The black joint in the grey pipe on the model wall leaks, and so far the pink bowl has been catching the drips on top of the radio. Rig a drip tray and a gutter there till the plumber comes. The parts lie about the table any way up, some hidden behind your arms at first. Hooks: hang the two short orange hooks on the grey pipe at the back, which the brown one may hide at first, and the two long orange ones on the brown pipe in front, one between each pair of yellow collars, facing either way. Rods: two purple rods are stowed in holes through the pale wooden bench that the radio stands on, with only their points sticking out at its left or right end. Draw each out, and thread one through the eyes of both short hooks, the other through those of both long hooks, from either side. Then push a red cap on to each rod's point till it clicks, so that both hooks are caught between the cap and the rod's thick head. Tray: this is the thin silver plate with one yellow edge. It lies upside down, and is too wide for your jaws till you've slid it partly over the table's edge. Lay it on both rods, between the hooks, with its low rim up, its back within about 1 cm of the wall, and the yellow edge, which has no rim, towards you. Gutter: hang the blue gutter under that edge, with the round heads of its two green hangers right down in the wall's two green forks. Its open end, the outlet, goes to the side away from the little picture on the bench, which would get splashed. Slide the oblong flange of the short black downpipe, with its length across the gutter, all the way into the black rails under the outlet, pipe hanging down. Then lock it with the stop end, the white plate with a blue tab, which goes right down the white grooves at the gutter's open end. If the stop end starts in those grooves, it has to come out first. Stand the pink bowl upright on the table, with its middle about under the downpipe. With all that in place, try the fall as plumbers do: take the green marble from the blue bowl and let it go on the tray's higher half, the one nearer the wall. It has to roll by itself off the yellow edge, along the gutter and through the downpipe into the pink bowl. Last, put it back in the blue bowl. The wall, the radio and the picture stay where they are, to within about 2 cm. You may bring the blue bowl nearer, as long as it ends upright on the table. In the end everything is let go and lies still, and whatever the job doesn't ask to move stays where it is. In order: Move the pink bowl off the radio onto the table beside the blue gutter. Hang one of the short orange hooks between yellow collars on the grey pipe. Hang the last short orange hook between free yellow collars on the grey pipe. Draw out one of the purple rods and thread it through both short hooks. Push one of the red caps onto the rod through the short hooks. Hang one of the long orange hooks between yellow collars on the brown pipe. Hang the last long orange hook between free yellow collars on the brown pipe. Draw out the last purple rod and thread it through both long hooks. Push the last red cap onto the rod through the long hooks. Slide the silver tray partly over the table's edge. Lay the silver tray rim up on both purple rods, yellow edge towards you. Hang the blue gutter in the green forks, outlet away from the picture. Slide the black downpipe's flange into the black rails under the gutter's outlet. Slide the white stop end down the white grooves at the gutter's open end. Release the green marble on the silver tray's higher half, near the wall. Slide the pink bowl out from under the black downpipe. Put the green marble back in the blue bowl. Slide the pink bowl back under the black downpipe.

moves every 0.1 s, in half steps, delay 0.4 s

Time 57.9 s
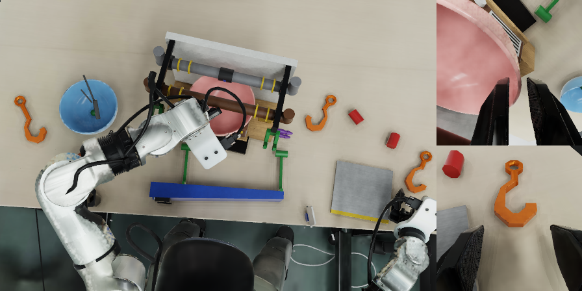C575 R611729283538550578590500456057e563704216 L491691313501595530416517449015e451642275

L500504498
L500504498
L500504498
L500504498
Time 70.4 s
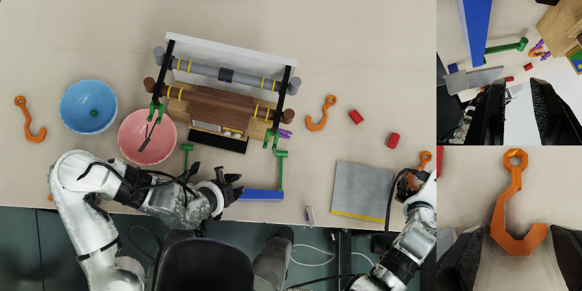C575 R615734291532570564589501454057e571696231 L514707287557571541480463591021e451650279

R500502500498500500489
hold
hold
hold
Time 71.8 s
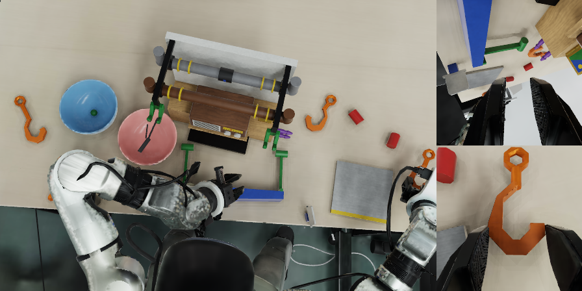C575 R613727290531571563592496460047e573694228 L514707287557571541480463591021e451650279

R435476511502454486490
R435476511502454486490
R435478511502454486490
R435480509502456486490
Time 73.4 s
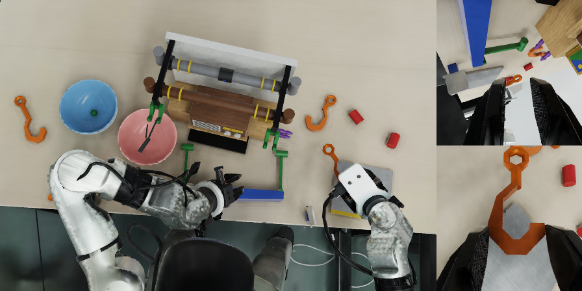C575 R569718291482575564573467560047e578682218 L514707287557571541480463591021e451650279

R439486501498458486490
R439488499498458486490
R441488498496458486490
R441492498496458486490
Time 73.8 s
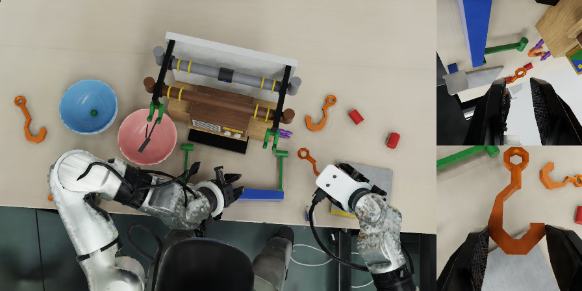C575 R559715291473578556551462577047e579678222 L514707287557571541480463591021e451650279

R443492498496458484490
R443494496494458485490
R449496497494462487490
R463500497495474491490
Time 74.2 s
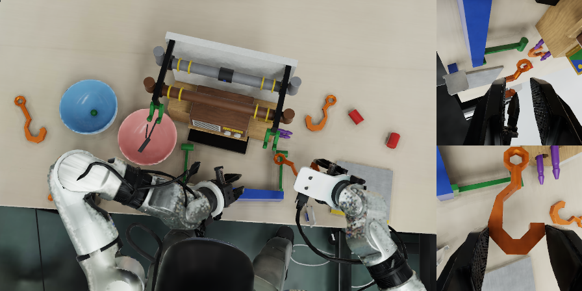C575 R548712292466581547526460588047e580675229 L514707287557571541480463591021e451650279

R471500498497478492490
R474496500497480494490
R474494502499480494490
R478496503499484496490
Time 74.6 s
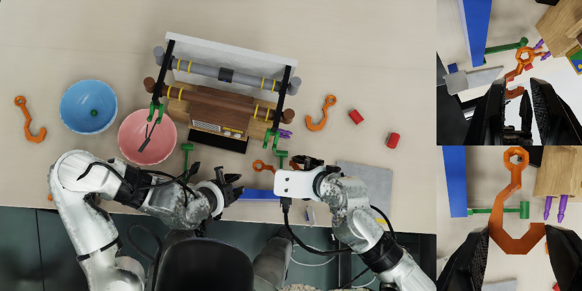C575 R539711291463586536501461592047e579674237 L514707287557571541480463591021e451650279

R482494505499488496490
R482494505502488498490
R484492504502488498490
R482494505502488498490
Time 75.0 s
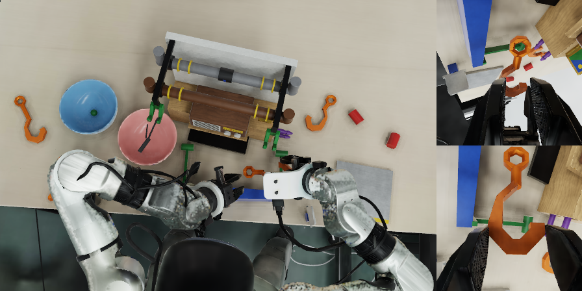C575 R534710291463588530488463592047e578675241 L514707287557571541480463591021e451650279

R485492506502492498490
R491494505
R497494507
R497494507
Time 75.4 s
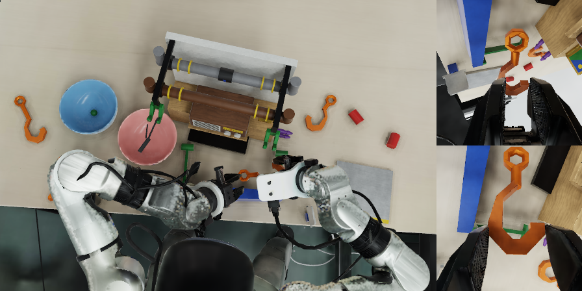C575 R532710291463589527481464591047e577675244 L514707287557571541480463591021e451650279

R497492507
R497492507
R499492506
R499494506
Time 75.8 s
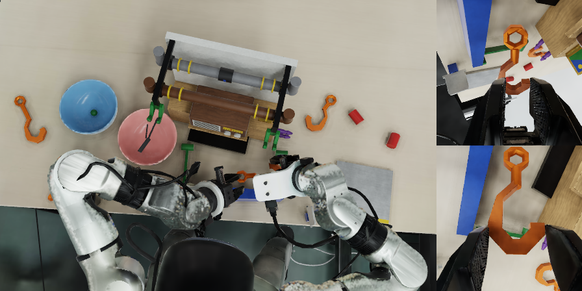C575 R531710290464590526479465591047e577675245 L514707287557571541480463591021e451650279

R499496504
hold
hold
hold
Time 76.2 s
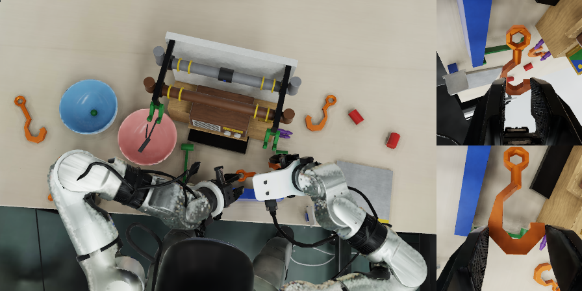C575 R531710291463589527479464591047e576675245 L514707287557571541480463591021e451650279

hold
L509514509500502500500
L516524516
L514524516
L513518518502502500500
L512518514
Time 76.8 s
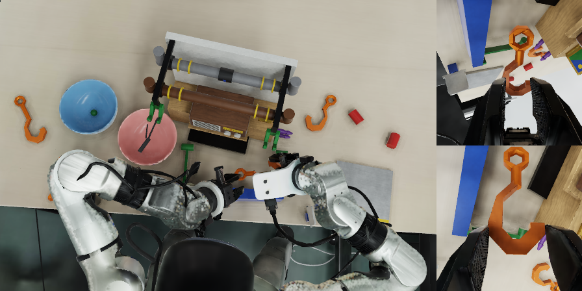C575 R531709291463589527479464591047e576675245 L515707287557571541480464591021e452651280

L512518514
L508516511
L505510509
L505510507
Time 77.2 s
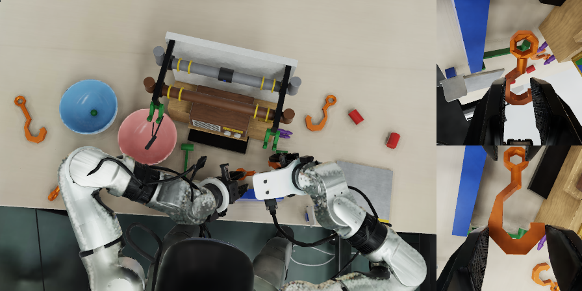C575 R531709291463589527479464591047e576675245 L518711289558571540481464591021e454654282

L507510507
L509512507
L507510507
L503508506
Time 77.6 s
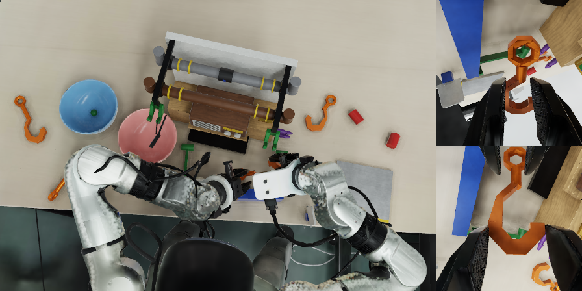C575 R531709291463589527479464591047e576675245 L519713291558571540481464591021e456656283

L500504502
L500502500500502500479
L500502500500502500479
L500502500500502500491
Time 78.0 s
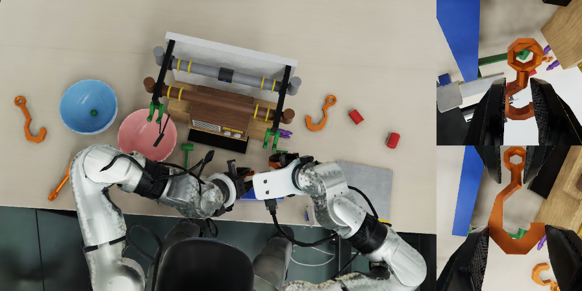C575 R531709291463589527479464591047e576675245 L520715292558571540481464591021e457657283

L500502500500502500492
L500502498500502500492
hold
hold
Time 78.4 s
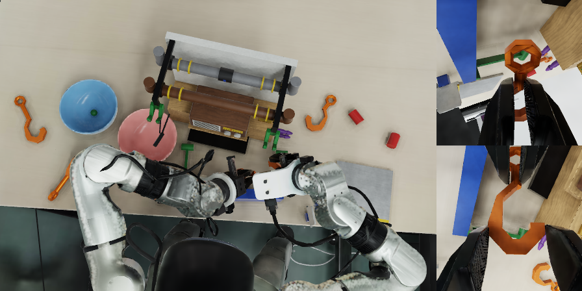C575 R531709291463589527479464591047e576675245 L520715292558571540482463591009e457657283

hold
hold
R500500498500498500516
R500500498500498500516
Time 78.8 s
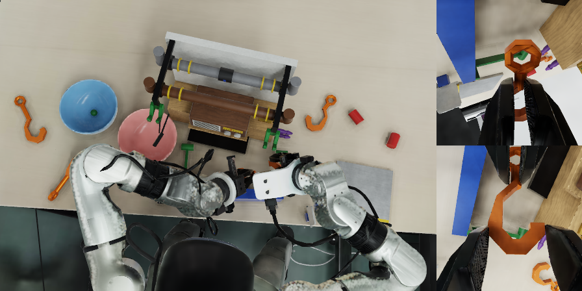C575 R531709292463589527479464591047e576675245 L520715292558571540482463591009e457657283

R500500498500500500511
R502502500 L500498502
L498498502
L498498502
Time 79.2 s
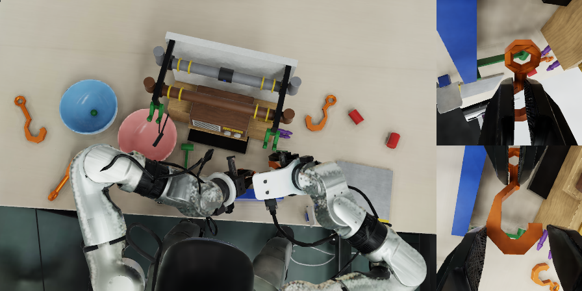C575 R530709291462589527478463590060e576675245 L520716291558571539483464592009e457657283

L500498502
R509484495
R515466490
R514458486
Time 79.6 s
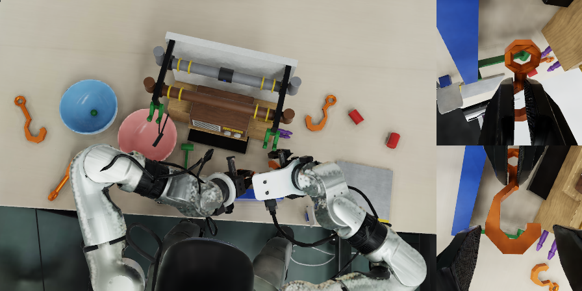C575 R530709291463589527479463591061e577675245 L520715292558571540482464591009e457657283

R510458484
R505474489
R501488494
R497498496
hold
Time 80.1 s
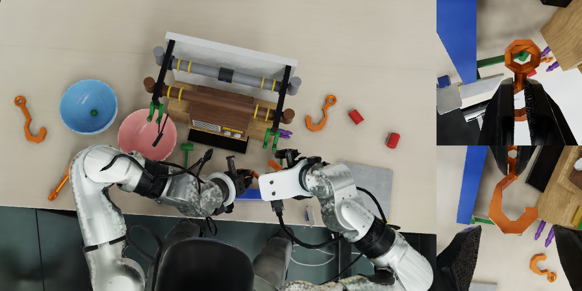C575 R534703290464589528479463591061e578672243 L520715292558571540482464591009e457657283

hold
hold
R500498498495506509500
R500496498492510515500
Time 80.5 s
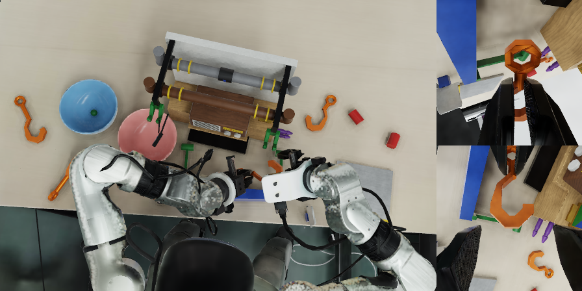C575 R534702289463589528479463590061e578671242 L520715292558571540482463591009e457657283

R502494500487518524500
R503490504484524531500
R503488506483526535500
R503488506483526537500e502502488
R503488506483526537463e502502488 L500494502499494494491
R503488506481526537463 L500490502500488486491
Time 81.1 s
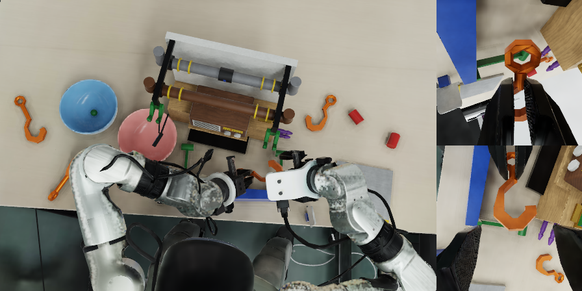C575 R534701289455586525491468594061e578672241 L520715292558571540482463591009e457657283

R501486506481526537477 L501484504499480476491
R501486506481526537495 L503480506498476470491
R503486506483526535500 L503474508499474466491
R503486506483526535500 L505470509501474464491
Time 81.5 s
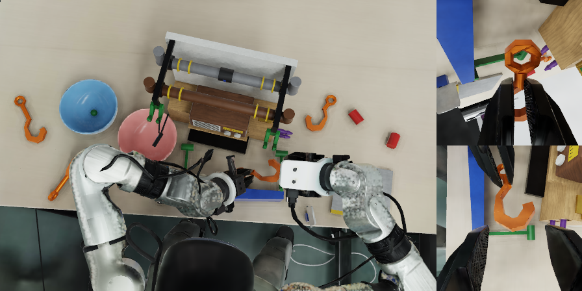C575 R535700289441578524512479597029e579674238 L520714293559569542479463590009e456658283

R503486506483524535500 L505468509503474465491
R503486506481524537500 L505468509503474465491
R503488506481526537500 L505474507502480471491
R503488506481526537500 L505480503501486476491
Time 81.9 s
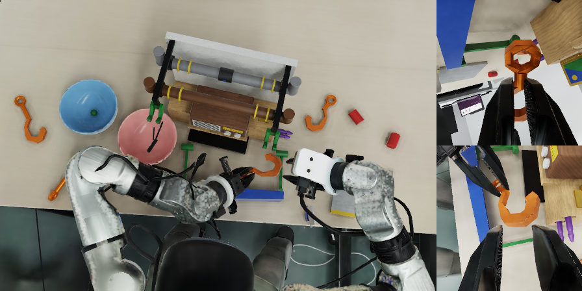C575 R535698290430567526530495595025e579676237 L520712294563559551459470586009e453662283

R503486506481526535500 L504486501502492486491
R503486506481524535500 L504492499501498492491
R503486504481524535500 L504494497
R505488503481524537500
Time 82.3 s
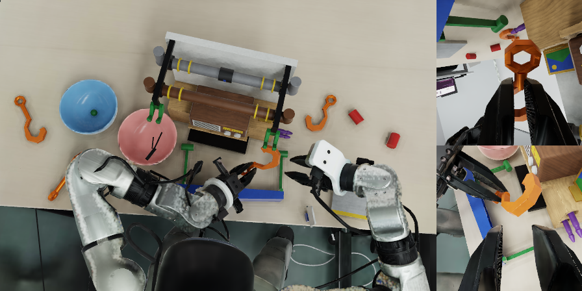C575 R536697291422554530544515588025e578680235 L521708295564548560443477579009e452667283

R505486503481526537500
R505486505481526535500
R503486504481524535500
R503488504481522535500
